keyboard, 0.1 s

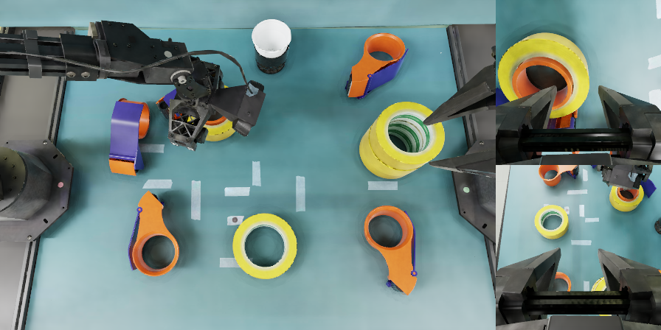R 199 355 128, -71 70 0, 1 1 100, 44. L -110 616 264, 1 100 1, -30 1 -95, 50. Camera 679, -4 96 28, 100 4 0

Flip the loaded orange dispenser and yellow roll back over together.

L> f6 x1
